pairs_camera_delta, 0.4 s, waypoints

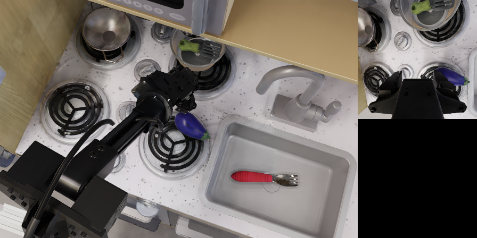R -25 -40 774, -15 3 99, 89 44 12, 56. Camera 888, 0 -31 -95

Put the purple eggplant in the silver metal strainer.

position x=+38 y=+33 z=-15 rotation rx=+10.3 ry=-5.4 rz=-45.3 grip=+1
